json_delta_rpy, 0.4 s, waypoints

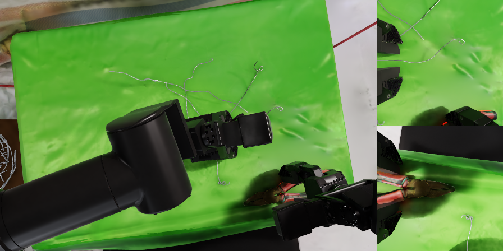R 231 -203 18, -3 25 -97, 99 13 1, 45. L 368 -97 20, 2 -41 -91, -100 -5 0, 21. Camera 354 -13 773, 6 0 -100, -14 -99 -1

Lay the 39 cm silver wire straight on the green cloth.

{"right": {"position": {"x": -0.3, "y": 0.0, "z": -0.1}, "grip": 0.72}, "left": {"position": {"x": 0.8, "y": 1.5, "z": 1.1}, "rotation": {"roll": 0.1, "pitch": 0.1, "yaw": 0.0}, "grip": 0.00}}
